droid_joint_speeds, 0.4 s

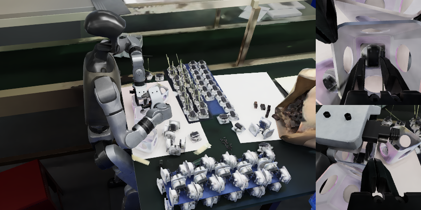R joints -23 -33 24 -17 10 21 70, 185 9 83, -15 88 -45, 98 18 2, 0. L joints -66 54 -71 -44 -67 74 -1, 148 48 31, 0 -31 -95, -100 3 0, 24. Camera 21 -893 933, 16 71 -69, 98 -21 1

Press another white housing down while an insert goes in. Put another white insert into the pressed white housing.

[0.00, -0.11, -0.15, -0.24, 0.12, 0.23, 0.06, 1.00, -0.09, 0.09, 0.20, -0.10, -0.32, 0.07, 0.07, 0.55]
